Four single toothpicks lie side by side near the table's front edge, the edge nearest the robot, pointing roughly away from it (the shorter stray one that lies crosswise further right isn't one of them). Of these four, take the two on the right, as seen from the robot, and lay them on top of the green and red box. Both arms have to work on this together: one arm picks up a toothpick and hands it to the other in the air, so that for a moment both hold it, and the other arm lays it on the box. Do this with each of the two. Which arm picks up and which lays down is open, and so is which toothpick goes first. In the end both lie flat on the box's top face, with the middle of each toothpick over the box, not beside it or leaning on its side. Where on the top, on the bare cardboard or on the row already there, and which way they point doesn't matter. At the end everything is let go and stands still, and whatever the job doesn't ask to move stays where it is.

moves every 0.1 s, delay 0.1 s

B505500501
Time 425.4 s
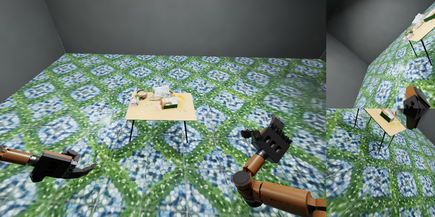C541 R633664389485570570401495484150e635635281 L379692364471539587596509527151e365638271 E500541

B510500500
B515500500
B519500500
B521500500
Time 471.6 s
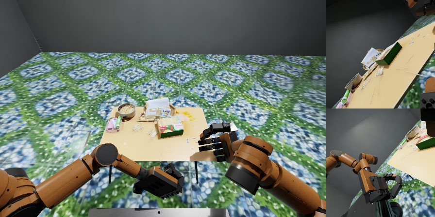C540 R549651367402513517488401504025e618632285 L506675344512533594599502487025e401628286 E500541

L500504500e493500507
hold
hold
hold
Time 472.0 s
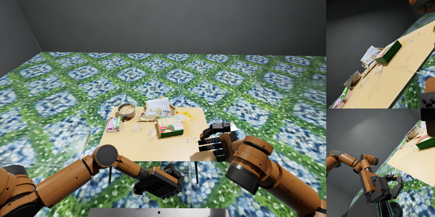C540 R549651367402513517488401504025e618632285 L506676344511534593599500489025e399628288 E500541

L500501505
L499503510
L499502512
L499501512
L499500510e495496513
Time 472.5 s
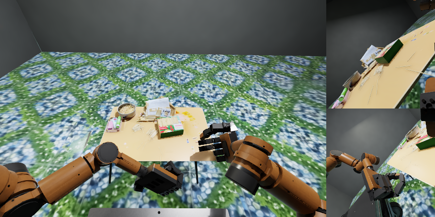C540 R549651367402513517488401504025e618632285 L506677347511534593599500489025e400627290 E500541

L499500507e494497513
L499500504
hold
hold
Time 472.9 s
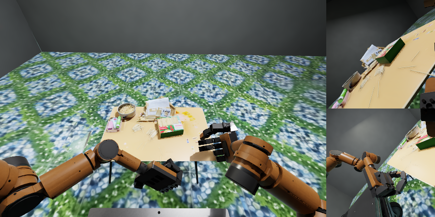C540 R549651367402513517488401504025e618632285 L506677350510534593599500489025e399626294 E500541

hold
L500501501
L501501503
L501500502500500500492
L500500500500500500492
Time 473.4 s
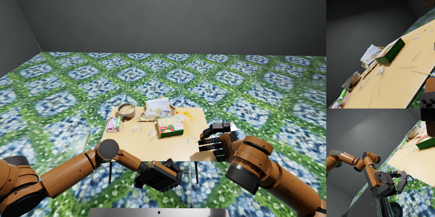C540 R549651367402513517488401504025e618632285 L506677351510534593599501489021e399626294 E500541

hold
hold
hold
L500501500500500500494
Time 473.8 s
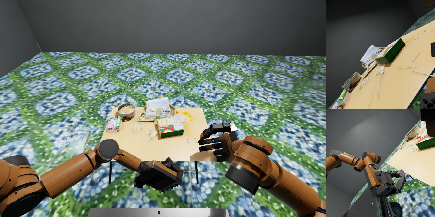C540 R549651367402513517488401504025e618632285 L506677351510534593599500489016e399626294 E500541

L500501500500500500494
hold
hold
hold
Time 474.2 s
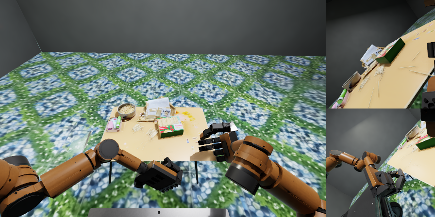C540 R549651367402513517488401504025e618632285 L506677351510534593599501489009e399626294 E500541

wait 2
L500498500
L500496500
L500495500
L500494501e494498508
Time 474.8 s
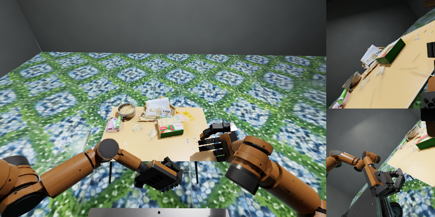C540 R549651367402513517488401504025e618632285 L506676351510534593599500489009e399626294 E500541

L500497501e495498508
hold
hold
hold
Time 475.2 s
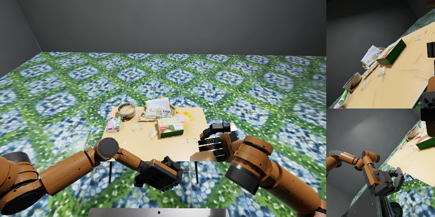C540 R549651367402513517488401504025e618632285 L506675351510534593599500489009e398625296 E500541

L500494500502502502500
L499489500504505505500
R499501500e509497512 L499485501506507506500
R499501500500501500500e510496515 L500484501507508507500
R499500501 L500484501508509508500
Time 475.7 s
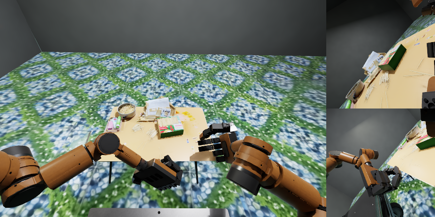C540 R549651367402513518488401504025e619631287 L505670350516529594598509481009e398623301 E500541

R496500500500501499500 L499483502509509508500
R495501500 L498484503509509509500
R494501500500502500500e505494517 L499484503509510509500
R493501500e506493519 L499484504512513512500
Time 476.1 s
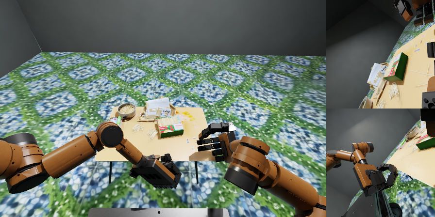C540 R548651367403514519487401504025e618631288 L505665351524521595593523471009e399618307 E500541

R494501500500501498500 L497486504515516515500
R493502499 L497486506517519518500
R491502499500502499500 L497486508518520520500
R491502500500503499500e498493516 L497486509518521520500
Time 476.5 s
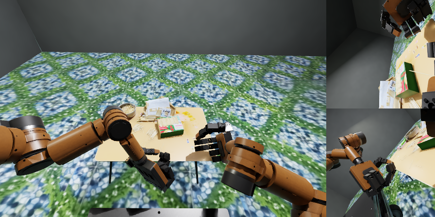C540 R544651367403515520486401504025e617629293 L503659352543510590576550458009e405608315 E500541

R489501500500503499500e498491519 L497487510519521520500
R487501501500503498500 L497490511519521519500
R483502500500503498500 L497493510519521519500
R480502500500503499500 L497495509516517517500
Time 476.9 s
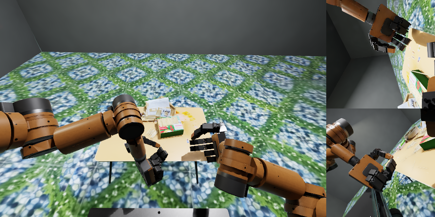C540 R539650366404516524485401505025e613627297 L501654356569504573541581457009e413595320 E500541

R479502500500503499500e485488516 L498496508513514514500
R480502500500503498500e486486519 L498497508511512512500
R482502502501503497500 L498498508510511511500
R484502501501503498500 L498498507510511510500e506501495
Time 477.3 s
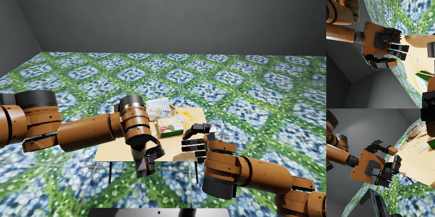C540 R528651366405518527483402506025e604622301 L500653361584509554509595471009e418589321 E500541

R487502501501503499500 L499498507510511510500e505504494
R490502502500503499500e494487517 L499500505508509509500
R492502502e497485521 L499499505508508509500
R496501504 L499499505507508508500
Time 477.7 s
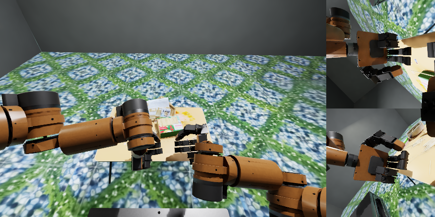C540 R520651365406518529483402506025e597618303 L499652363589515542491598485009e420588319 E500541

R497502503 L499499505506508507500e500506496
R498503503 L500499503504504504500e499510495
R499503503e501489516
R502502503e504490516
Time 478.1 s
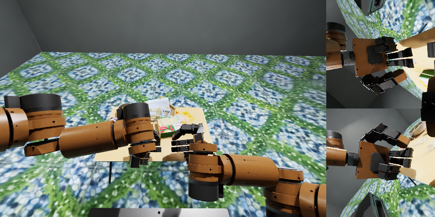C540 R516651365406518529483402506025e595615305 L499652365591520536482598493009e421589318 E500541

R506501505
R507503504
R507504504
R507504504
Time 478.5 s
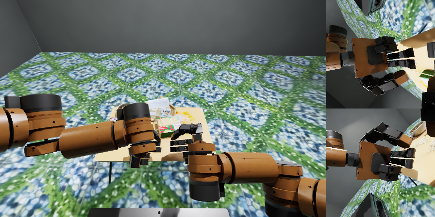C540 R516650365406518529483402506025e595613308 L499652365591520536482598493009e421590318 E500541

R505502502
R503501501
hold
hold
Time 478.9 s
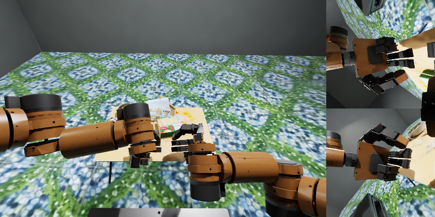C540 R517651366407519530482402506025e595613309 L499652365591520536482598493009e421590318 E500541

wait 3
R495500500
R490500499
R487500498
R486500499e491488507
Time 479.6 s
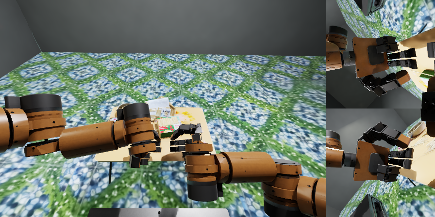C540 R515651366407519531482402506025e594612309 L499652365591520536482598493009e421590318 E500541

R489499499e494487510
R493498501
R496500500
hold
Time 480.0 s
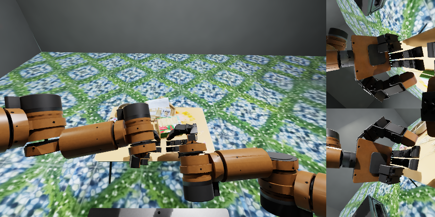C540 R511651365407519531482402506025e590608311 L499652365591520536482598493009e421590318 E500541

hold
hold
R500500500500500500491
R500500500500500500491
hold
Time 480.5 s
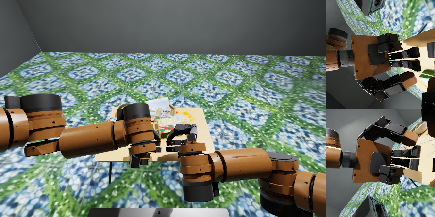C540 R510651365407519531482402506016e590608311 L499652365591520536482598493009e421590318 E500541

hold
hold
R500500500500500500493
R500500500500500500493
hold
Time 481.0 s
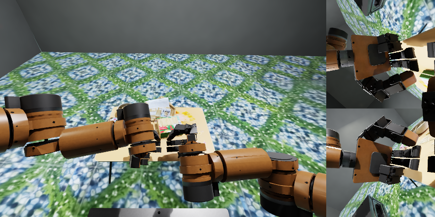C540 R510651365407519531482402506007e590608311 L499652365591520536482598493009e421590318 E500541

hold
hold
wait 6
R500501500500500500517
R500501500500500500517
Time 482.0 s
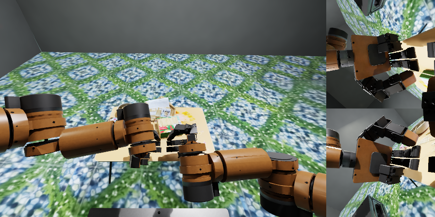C540 R510651365407519531482402506013e590608311 L499652365591520536482598493009e421590318 E500541

R500500500500500500505
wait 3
R500500499
R499500498
hold
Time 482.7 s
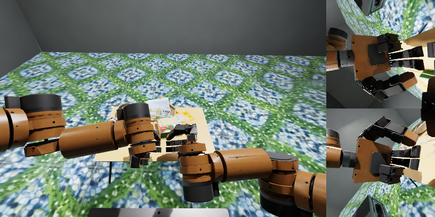C540 R510651365407519531482402506024e590608311 L499652365591520536482598493009e421590318 E500541

Re501498504
Re502498504
hold
hold
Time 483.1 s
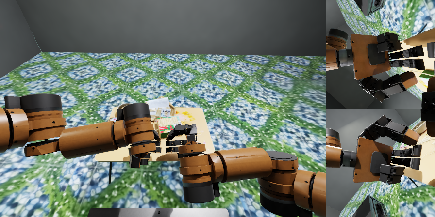C540 R510651365407519531482402506024e590607311 L499652365591520536482598493009e421590318 E500541

hold
hold
hold
hold
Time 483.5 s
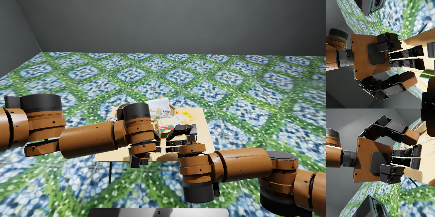C540 R510651365407519531482402506024e590607311 L499652365591520536482598493009e421590318 E500541

hold
R500500500
R501500499
hold
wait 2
